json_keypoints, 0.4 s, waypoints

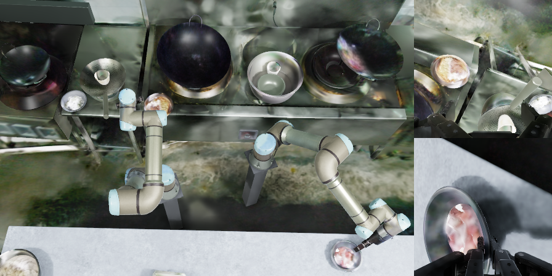R -684 -593 31, -10 58 -81, 15 -79 -59, 11. L 367 367 420, 47 0 -88, -2 100 -1, 88. Camera -858 336 2160, 45 -15 -88, -32 -95 0
{"right": {"points": [-671.7, -662.7, 127.5, -685.8, -580.3, 40.0, -681.2, -605.0, 21.6]}, "left": {"points": [311.2, 366.5, 525.8, 366.4, 420.8, 419.5, 368.5, 313.3, 420.1]}}

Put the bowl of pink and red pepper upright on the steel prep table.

{"right": {"points": [-672.0, -662.9, 121.7, -685.1, -584.6, 31.1, -682.1, -600.5, 19.2]}}
